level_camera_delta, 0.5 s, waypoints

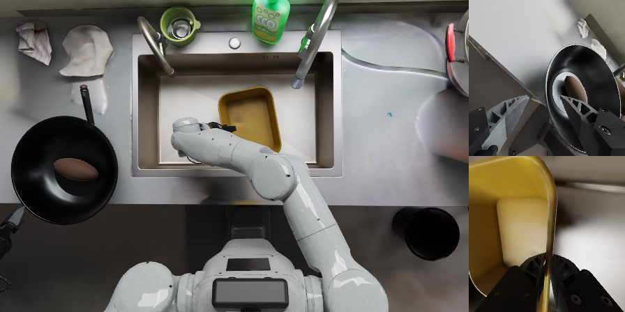R -76 1190 99, 36 92 15, -91 38 -16, 6. L -633 931 -161, 0 84 54, 71 -38 59, 56. Camera 1243, -4 100 1, 100 4 0

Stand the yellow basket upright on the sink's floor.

R501506498499500500494 L500500500500500500499
